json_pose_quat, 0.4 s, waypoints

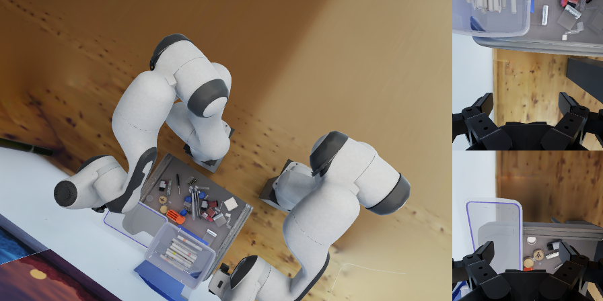R 347 -400 225, 0 0 -100, -100 1 0, 85. L 382 143 219, -1 1 -100, -100 -1 1, 85. Camera 139 -35 1259, -14 -8 -99, -49 87 0
{"right": {"position": [0.347, -0.400, 0.225], "rotation": [0.001, -0.705, 0.710, 0.001], "gripper": 0.085}, "left": {"position": [0.382, 0.143, 0.219], "rotation": [0.000, 0.709, -0.705, -0.010], "gripper": 0.085}}

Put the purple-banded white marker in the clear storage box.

{"left": {"position": [0.370, 0.149, 0.224], "rotation": [0.000, 0.704, -0.710, 0.000]}}
